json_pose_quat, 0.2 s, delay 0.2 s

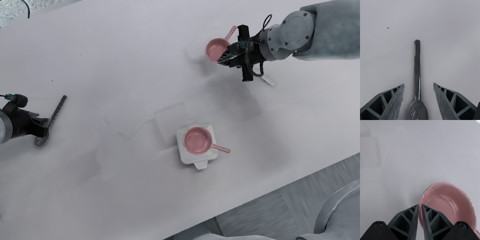R 437 -263 96, 39 51 -77, 92 -30 26, 3. L 484 250 57, 31 -31 -90, -69 -72 0, 37. Camera 127 -11 821, 26 -11 -96, -39 -92 0
{"right": {"position": [0.437, -0.263, 0.096], "rotation": [0.087, -0.737, -0.583, -0.331], "gripper": 0.003}, "left": {"position": [0.484, 0.250, 0.057], "rotation": [0.086, 0.903, -0.365, 0.208], "gripper": 0.037}}

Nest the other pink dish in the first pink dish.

{"right": {"position": [0.394, -0.235, 0.106], "rotation": [0.113, -0.698, -0.629, -0.323], "gripper": 0.000}, "left": {"gripper": 0.038}}
